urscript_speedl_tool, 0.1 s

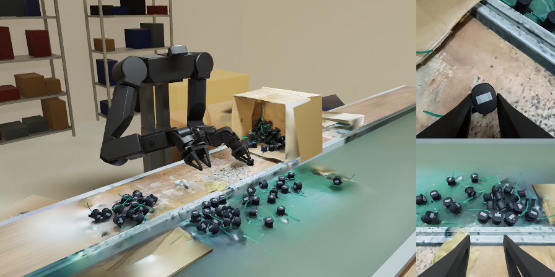R -13 574 1257, 56 53 -63, -74 -1 -67, 41. L 194 678 1549, 64 76 -8, -12 -1 -99, 30. Camera 700, 0 34 94, 100 0 0

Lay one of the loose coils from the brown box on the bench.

speedl(in_tool([0.000, 0.000, 0.000, 0.00, 0.00, 0.00]), a=5) # right
rq_move(147) # right
speedl(in_tool([0.000, 0.000, 0.000, 0.00, 0.00, 0.00]), a=5) # left
rq_move(193) # left
